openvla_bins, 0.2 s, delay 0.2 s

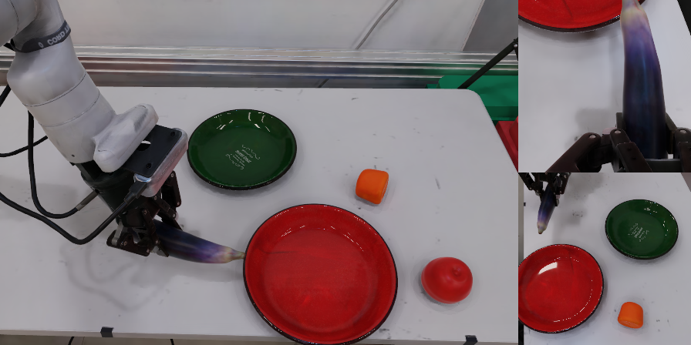R -140 103 604, 25 68 69, -37 72 -58, 37. Camera 627, -1 -63 -77

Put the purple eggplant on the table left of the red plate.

123 143 145 128 136 138 0
